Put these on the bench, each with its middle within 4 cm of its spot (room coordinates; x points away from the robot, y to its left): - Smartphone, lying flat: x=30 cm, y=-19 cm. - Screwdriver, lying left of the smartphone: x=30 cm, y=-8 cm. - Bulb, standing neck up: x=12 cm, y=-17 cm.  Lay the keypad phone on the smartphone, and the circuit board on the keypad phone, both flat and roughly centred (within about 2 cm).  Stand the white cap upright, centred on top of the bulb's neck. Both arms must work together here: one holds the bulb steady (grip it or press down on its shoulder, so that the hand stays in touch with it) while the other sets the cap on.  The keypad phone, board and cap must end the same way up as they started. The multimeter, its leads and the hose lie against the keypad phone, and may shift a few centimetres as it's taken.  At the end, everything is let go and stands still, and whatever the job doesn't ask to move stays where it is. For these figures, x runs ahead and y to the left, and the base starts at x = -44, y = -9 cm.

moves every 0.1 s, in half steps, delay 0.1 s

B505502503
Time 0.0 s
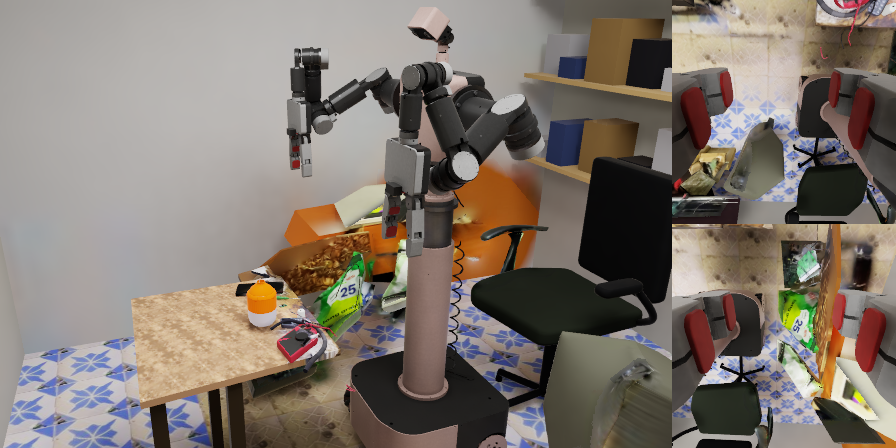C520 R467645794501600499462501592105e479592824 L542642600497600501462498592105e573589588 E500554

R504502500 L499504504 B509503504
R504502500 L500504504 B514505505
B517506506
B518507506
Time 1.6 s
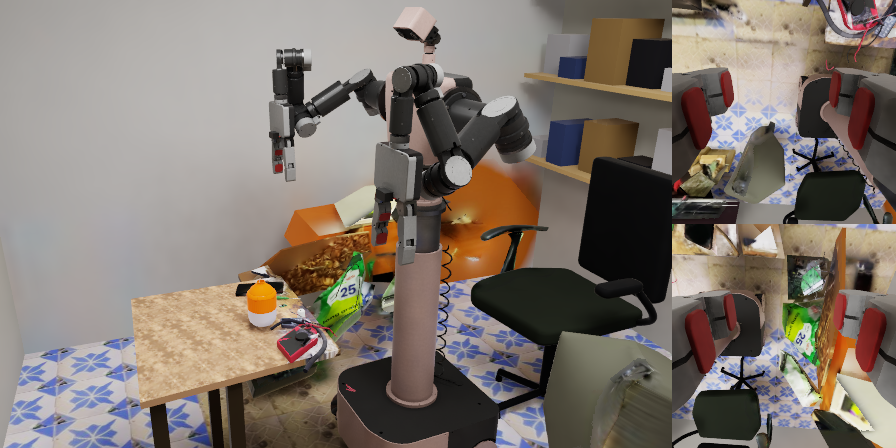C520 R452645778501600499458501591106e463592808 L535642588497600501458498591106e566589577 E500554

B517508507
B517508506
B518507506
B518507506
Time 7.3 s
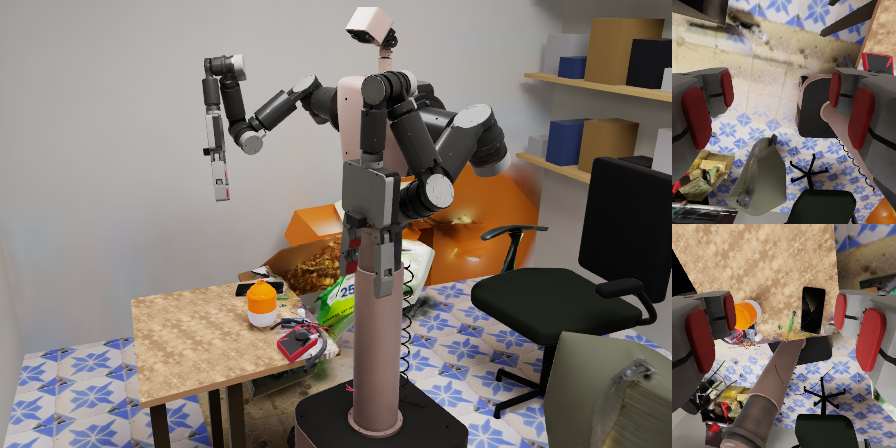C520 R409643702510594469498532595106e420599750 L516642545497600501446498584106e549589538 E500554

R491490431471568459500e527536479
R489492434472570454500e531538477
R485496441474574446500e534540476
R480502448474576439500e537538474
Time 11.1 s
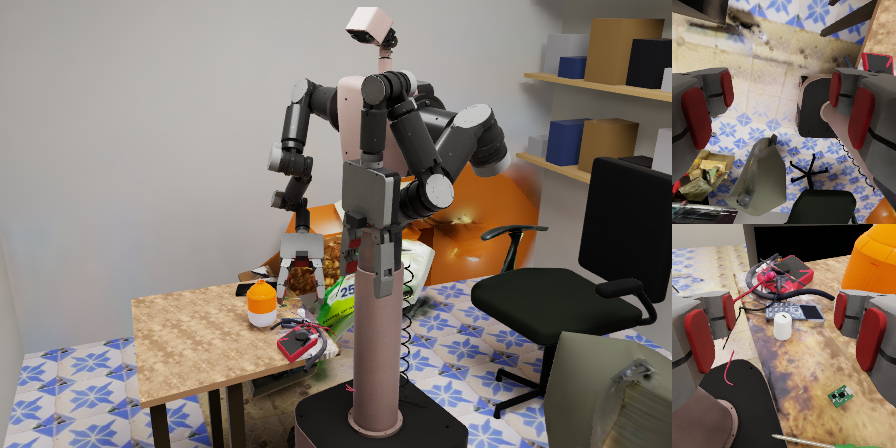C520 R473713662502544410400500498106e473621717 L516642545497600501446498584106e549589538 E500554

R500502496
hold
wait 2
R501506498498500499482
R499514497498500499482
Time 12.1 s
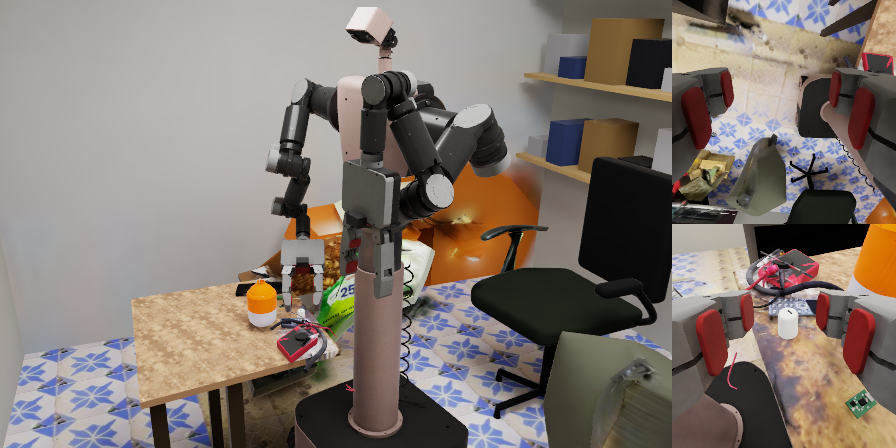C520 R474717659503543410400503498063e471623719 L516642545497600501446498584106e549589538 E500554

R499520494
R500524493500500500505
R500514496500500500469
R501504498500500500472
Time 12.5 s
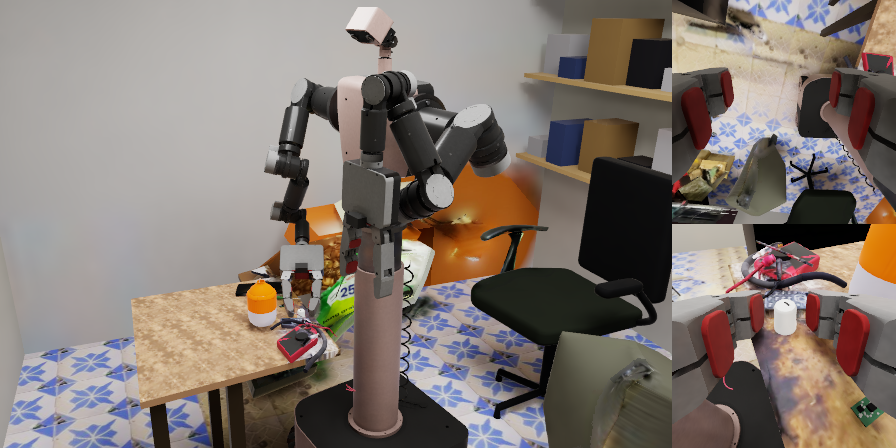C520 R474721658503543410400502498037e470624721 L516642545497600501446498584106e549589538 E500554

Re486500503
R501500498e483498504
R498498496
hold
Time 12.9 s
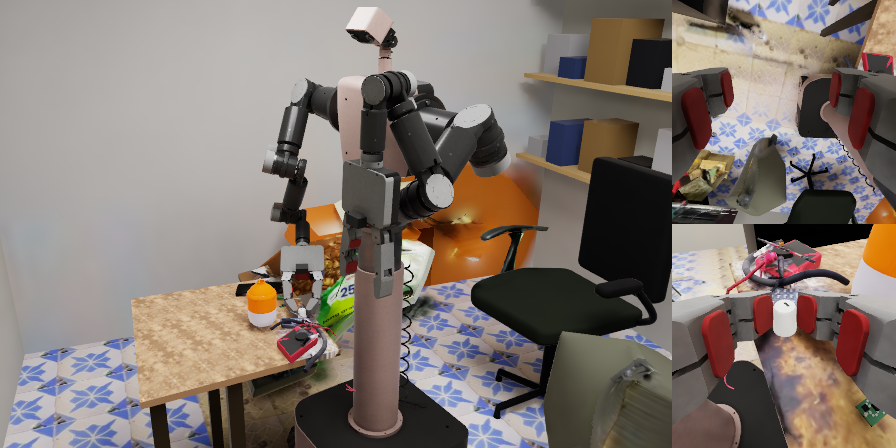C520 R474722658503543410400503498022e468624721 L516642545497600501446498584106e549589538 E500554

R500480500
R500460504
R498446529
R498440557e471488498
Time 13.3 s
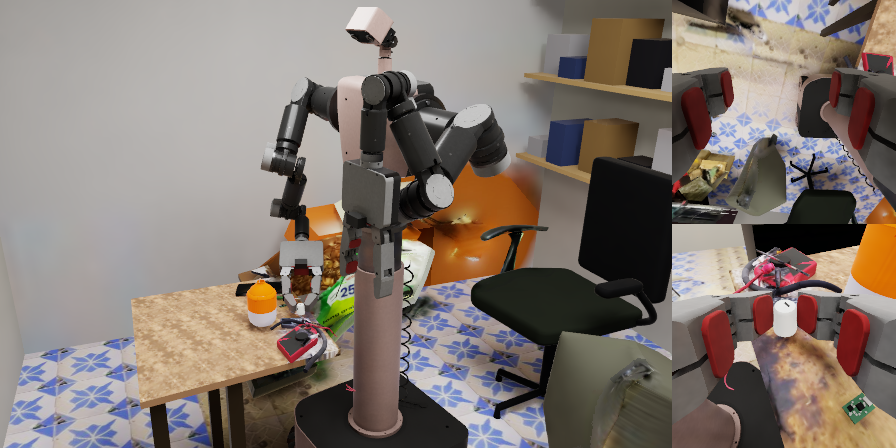C520 R473716659503543410400503498022e467622719 L516642545497600501446498584106e549589538 E500554

R495442572e465498511
R491444579
R495450577
R496456571
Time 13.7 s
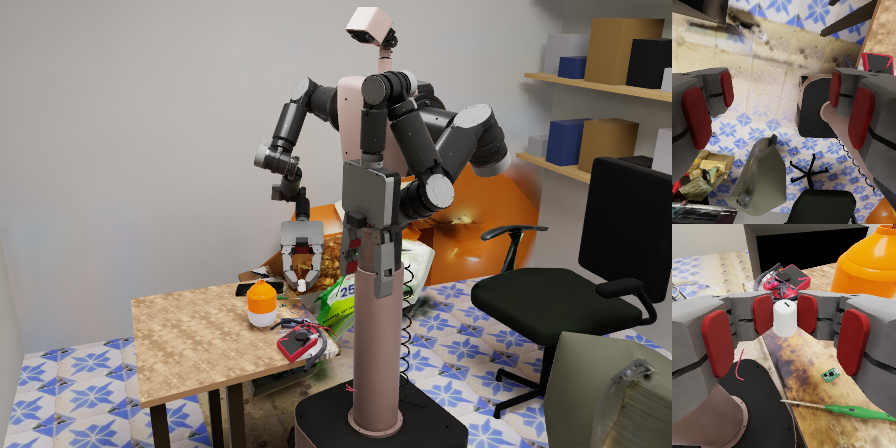C520 R473703673503543410400503498022e462621721 L516642545497600501446498584106e549589538 E500554

R496470552
R498482534
R499490516
R500500504
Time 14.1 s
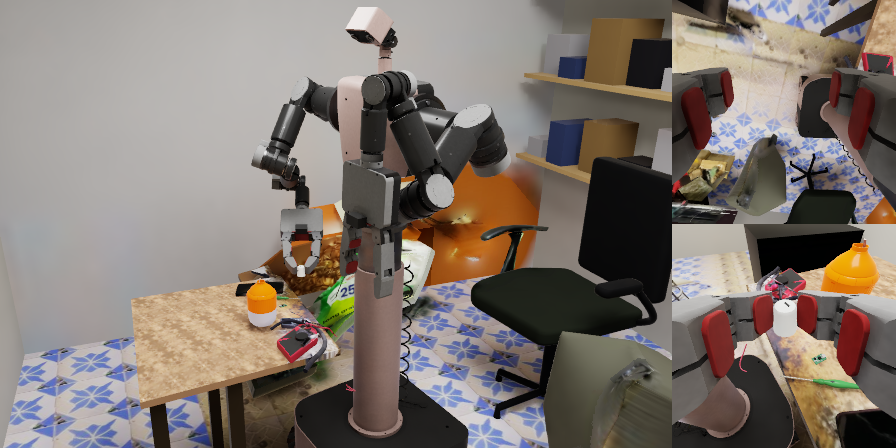C520 R472697683502543410400503499022e459623725 L516642545497600501446498584106e549589538 E500554

hold
hold
R492508497500502500500e503500499
R470532488503508502500e509500494
R437556477506516506500e517498487
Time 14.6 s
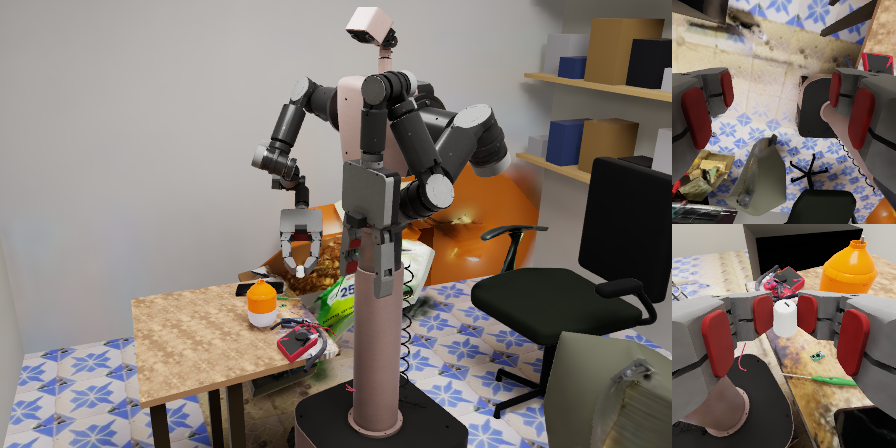C520 R470699683501544410400502500022e460623724 L516642545497600501446498584106e549589538 E500554

R407564464504524505500e524496484
R387558454502534504500e526494481
R380544451497538501500e527494479
R386528456493538496500e527494484
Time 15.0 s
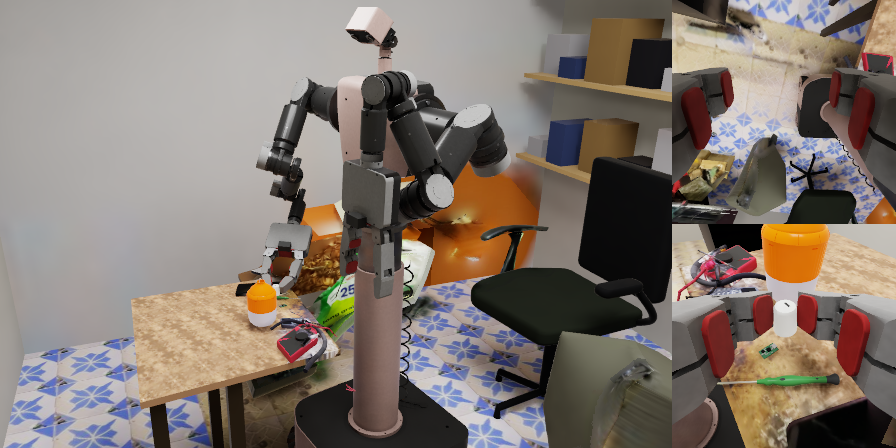C520 R449712676481547414402499521022e464622721 L516642545497600501446498584106e549589538 E500554

R409514465493534496500e521494485
R447504479495522497500e512496491
R482500491497508498500e506500499
hold
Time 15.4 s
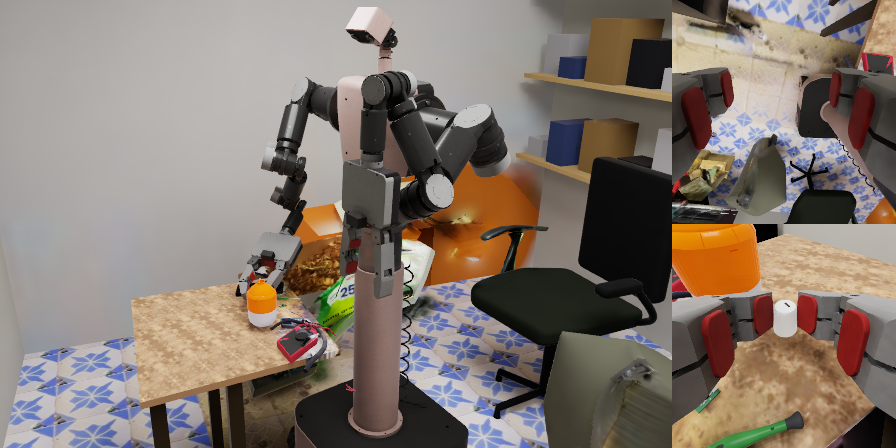C520 R432715670464544418409502541022e468621719 L516642545497600501446498584106e549589538 E500554

hold
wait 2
R499512497
R498524492
R500520493501498503500
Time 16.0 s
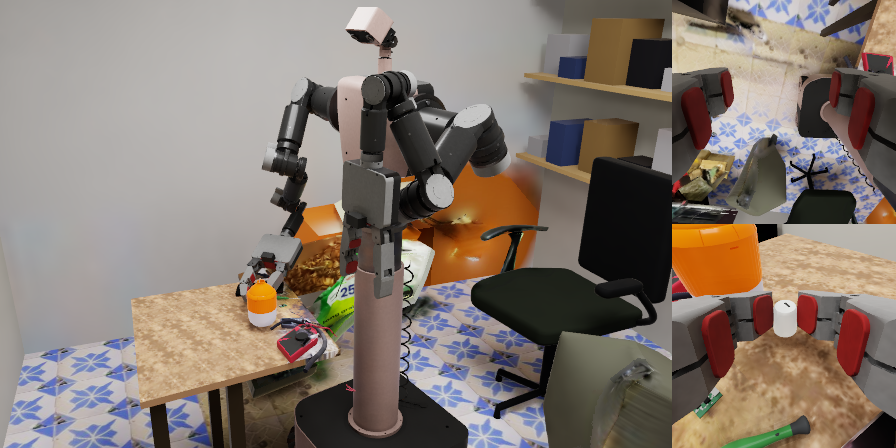C520 R433716668465544417409504541022e468622719 L516642545497600501446498584106e549589538 E500554

R499520494
R499524494e488510516
R499518497e485506512
R497506501500502500530
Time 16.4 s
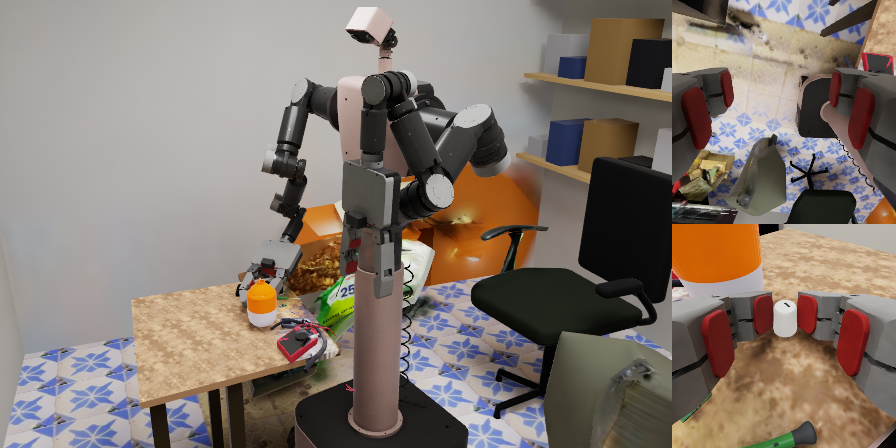C520 R433721667465543417408502540022e468624722 L516642545497600501446498584106e549589538 E500554

R499502502500500500530
R500500500500500500509
R501500503
R502480501
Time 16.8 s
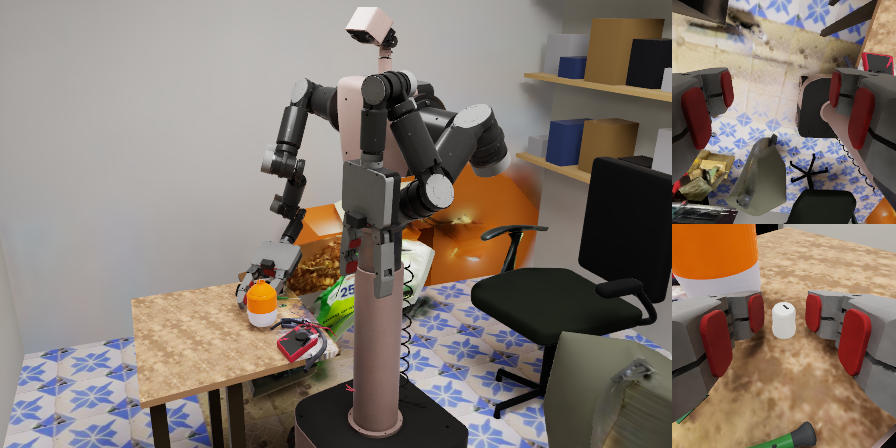C520 R432721667464543417409502540048e467624722 L516642545497600501446498584106e549589538 E500554

R502460501
R501456503500500500508e478476479
R503462511500500500509e475480487
R500470514500500500522
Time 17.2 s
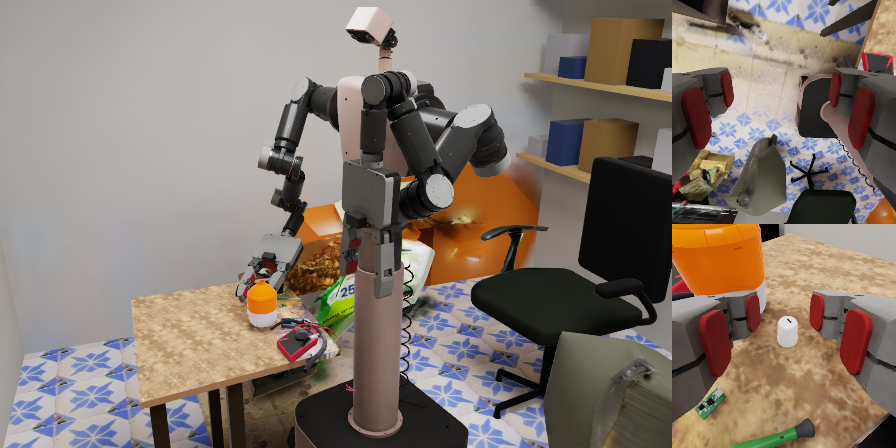C520 R434714668465544417408503540057e465621719 L516642545497600501446498584106e549589538 E500554

R504480517500500500526
R507484516500500500527
R507486519500500500519
R504492512500500500507
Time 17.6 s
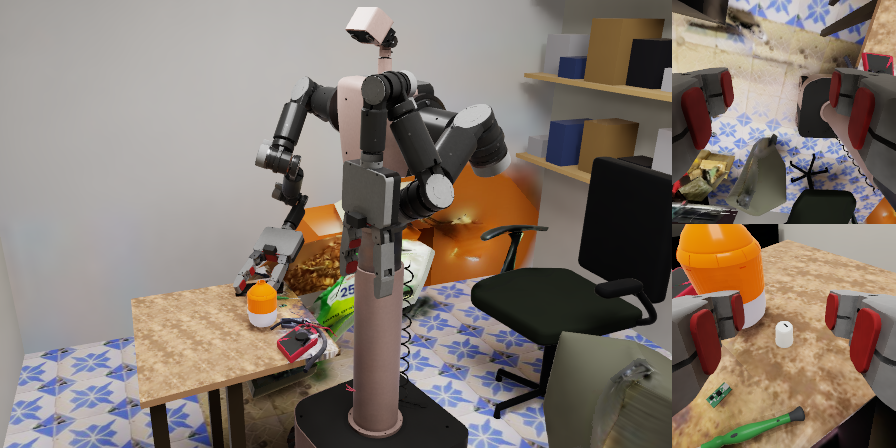C520 R434710672465543417408502540095e463620718 L516642545497600501446498584106e549589538 E500554

R501498503
hold
hold
hold
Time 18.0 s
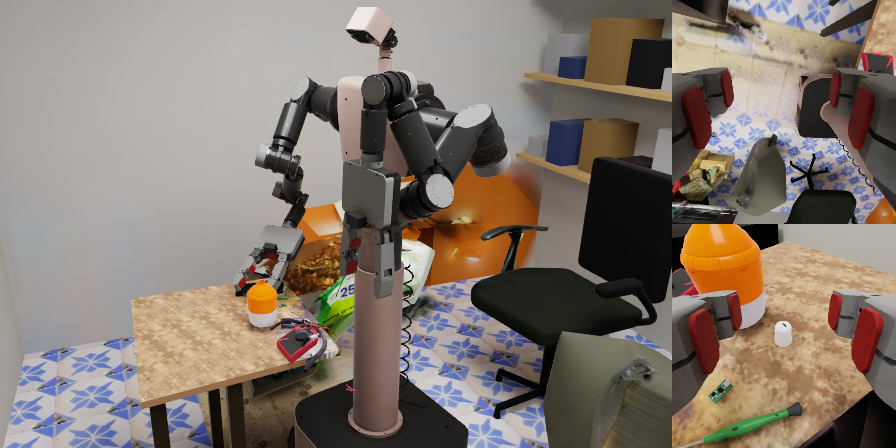C520 R434709673465543417408502540098e463620719 L516642545497600501446498584106e549589538 E500554

hold
hold
hold
hold
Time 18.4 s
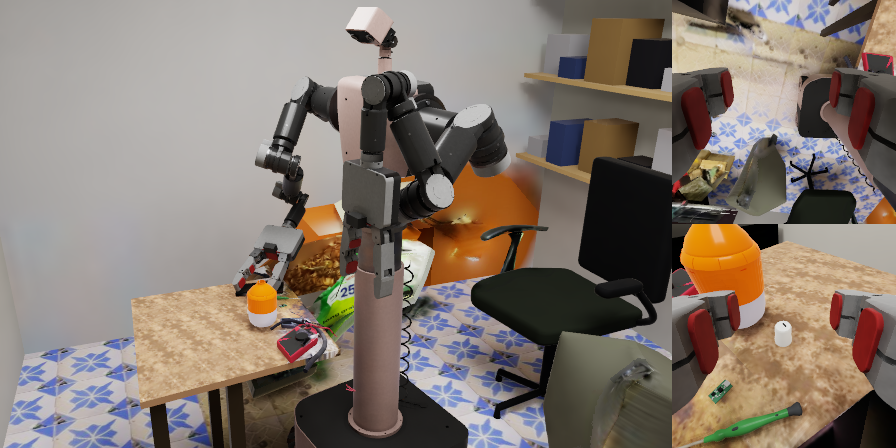C520 R434709673465543417408502540099e463620719 L516642545497600501446498584106e549589538 E500554

hold
hold
hold
R500500500500500500505
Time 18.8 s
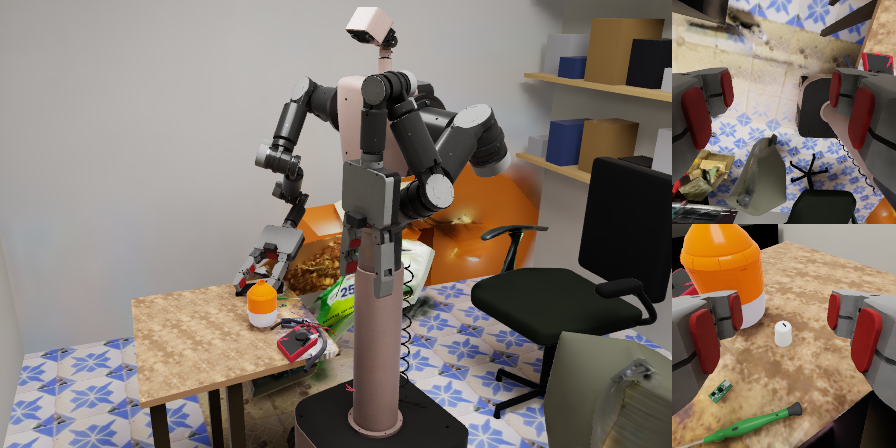C520 R434709673465543417408502540098e463620719 L516642545497600501446498584106e549589538 E500554

hold
hold
hold
hold
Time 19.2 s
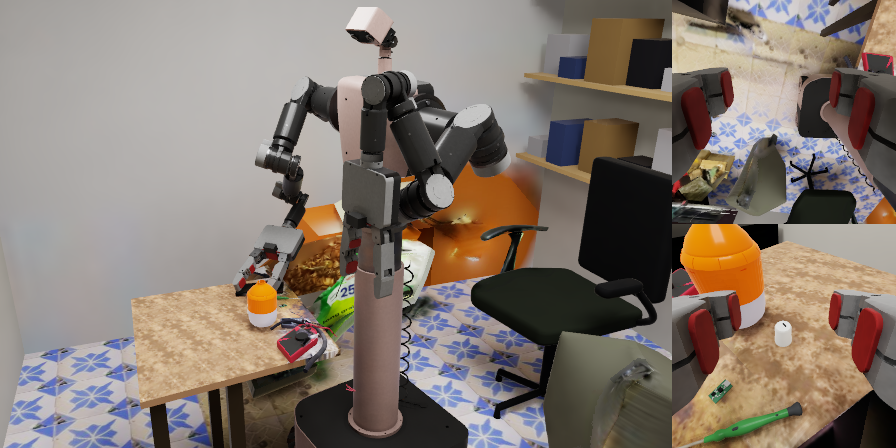C520 R434709673465543417408502540097e463620719 L516642545497600501446498584106e549589538 E500554

hold
hold
hold
hold
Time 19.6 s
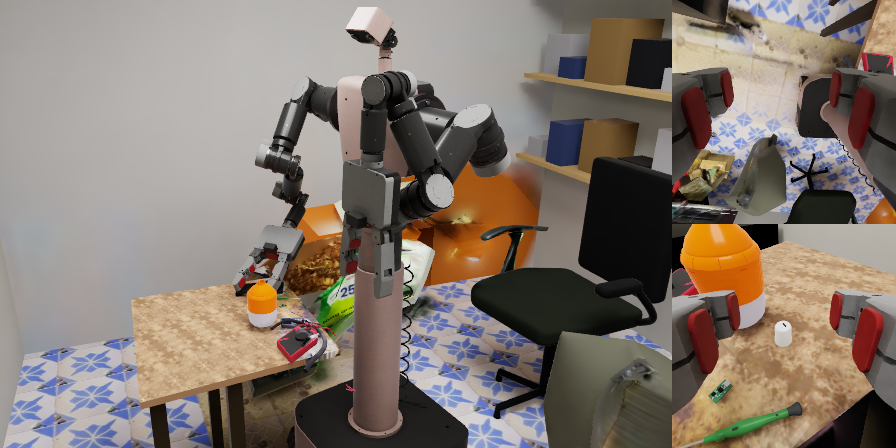C520 R434709673465543417408502540099e463620719 L516642545497600501446498584106e549589538 E500554

hold
hold
hold
hold
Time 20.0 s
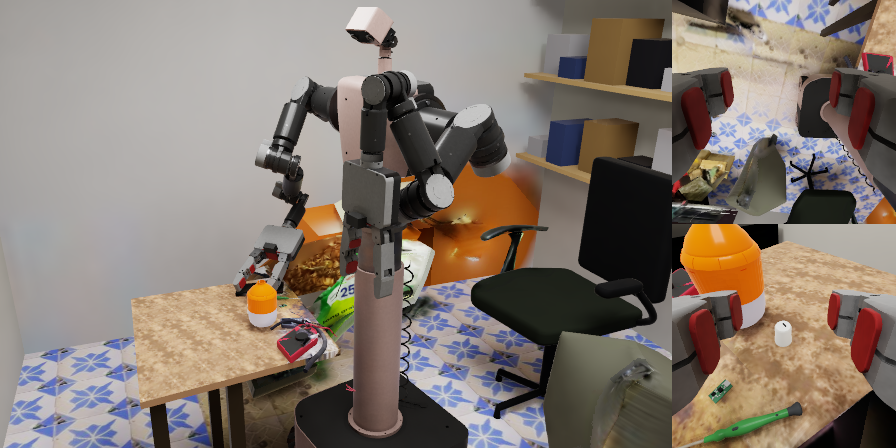C520 R434709673465543417408502540098e463620719 L516642545497600501446498584106e549589538 E500554

hold
hold
hold
hold
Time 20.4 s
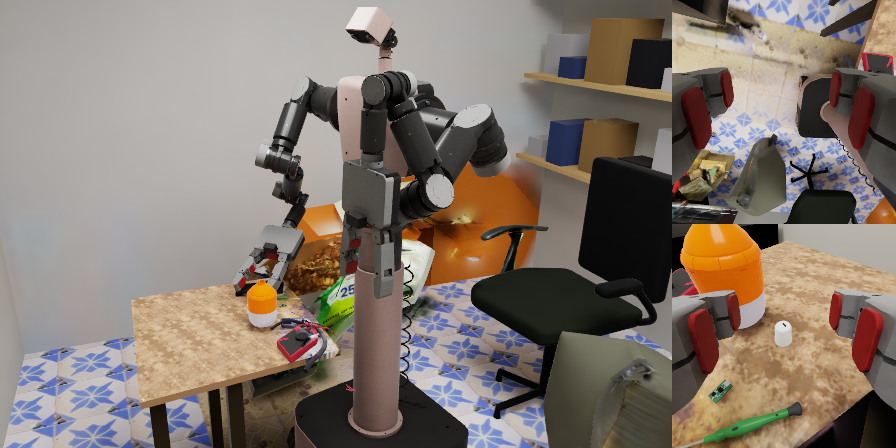C520 R434709673465543417408502540098e463620719 L516642545497600501446498584106e549589538 E500554

hold
hold
hold
hold
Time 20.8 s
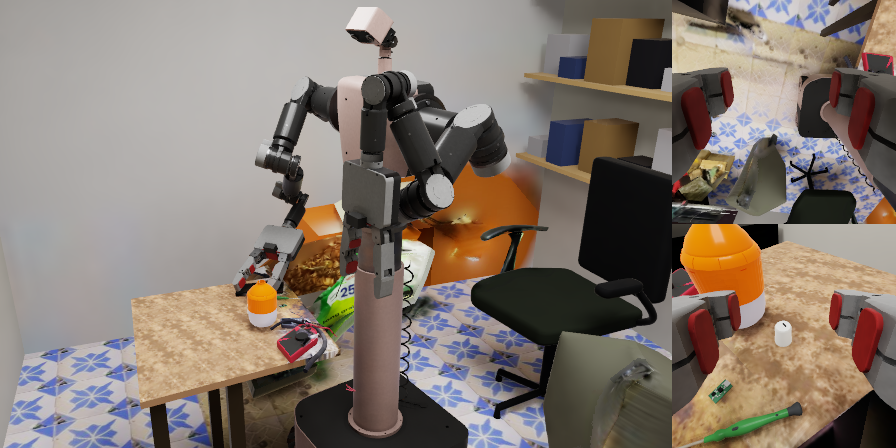C520 R434709673465543417408502540099e463620719 L516642545497600501446498584106e549589538 E500554

hold
hold
hold
hold
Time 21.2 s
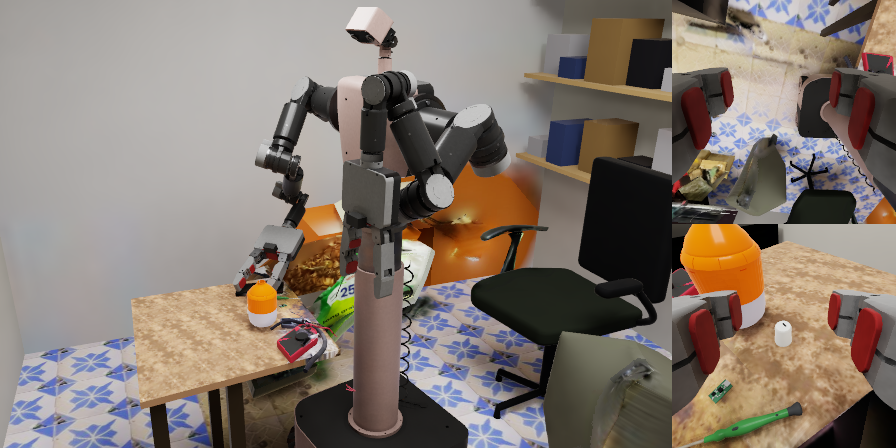C520 R434709673465543417408502540098e463620719 L516642545497600501446498584106e549589538 E500554

hold
hold
R499500502500500500505
hold
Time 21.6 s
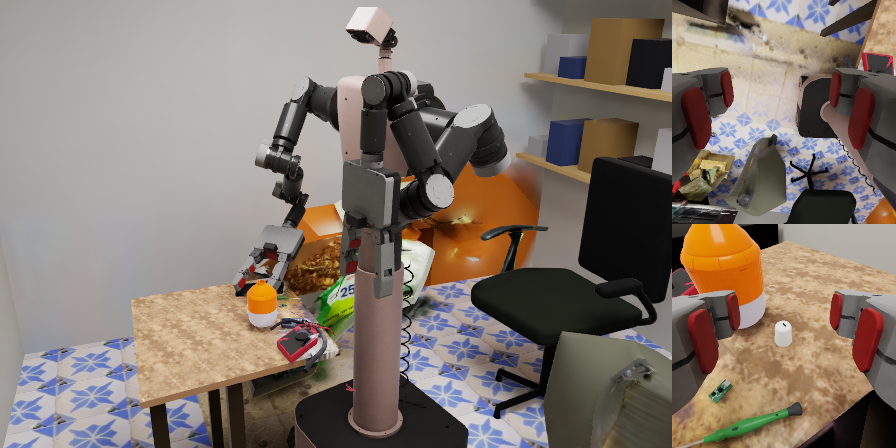C520 R434709673465543417408502540098e463620719 L516642545497600501446498584106e549589538 E500554

hold
hold
hold
hold
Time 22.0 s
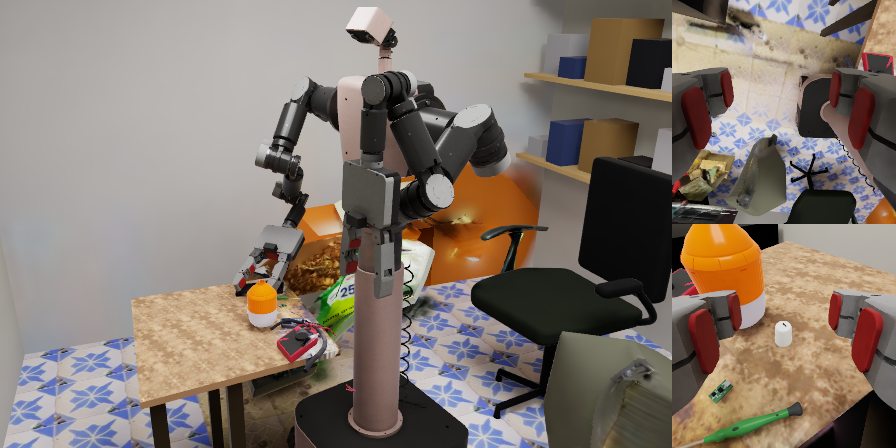C520 R434709673465543417408502540099e463620719 L516642545497600501446498584106e549589538 E500554

hold
hold
hold
hold
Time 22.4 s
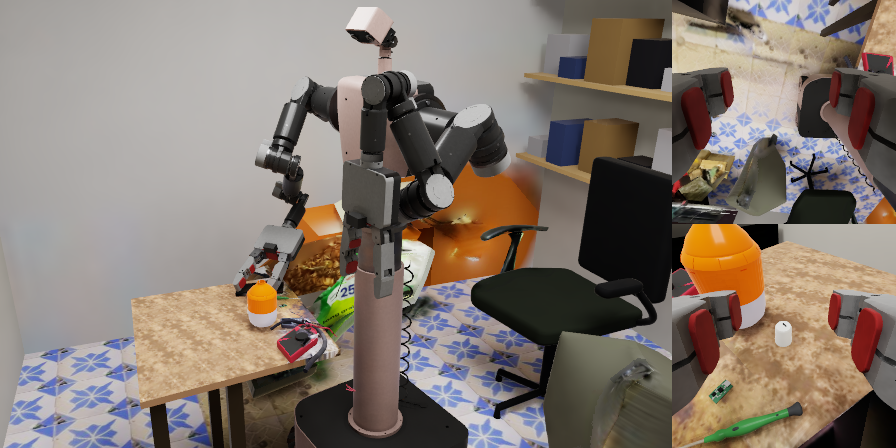C520 R434709673465543417408502540098e463620719 L516642545497600501446498584106e549589538 E500554

hold
hold
hold
hold
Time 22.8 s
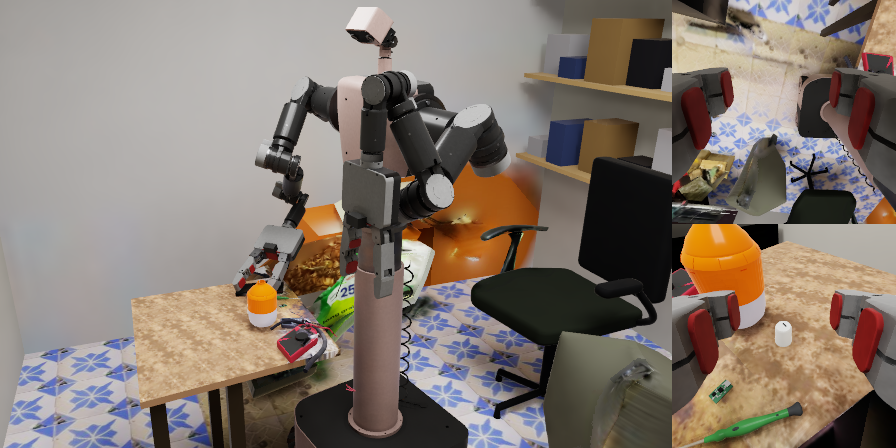C520 R434709673465543417408502540099e463620719 L516642545497600501446498584106e549589538 E500554

hold
hold
hold
R500500500500500500505
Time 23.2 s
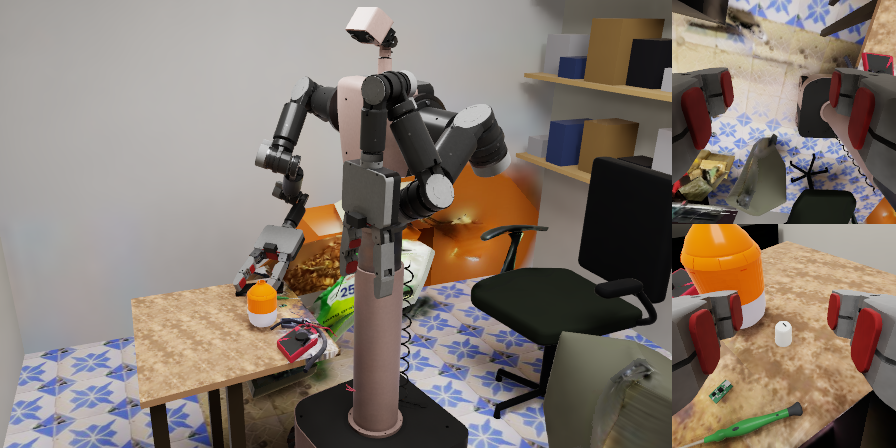C520 R434709673465543417408502540098e463620719 L516642545497600501446498584106e549589538 E500554

hold
hold
hold
hold
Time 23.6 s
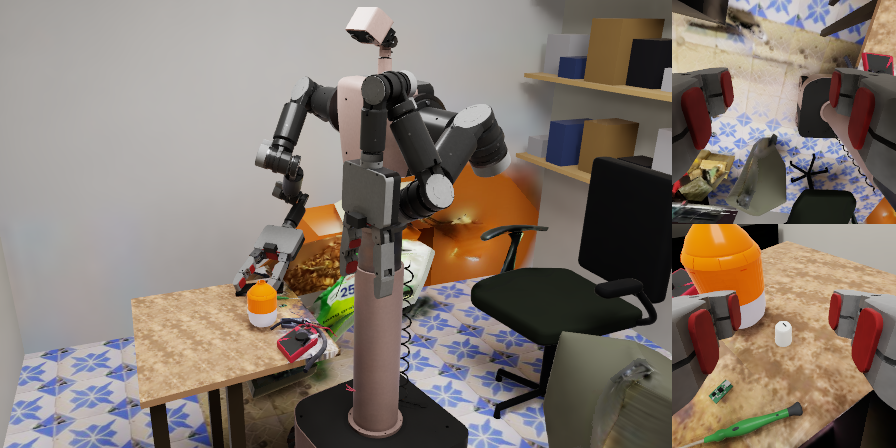C520 R434709673465543417408502540097e463620719 L516642545497600501446498584106e549589538 E500554

hold
hold
hold
hold
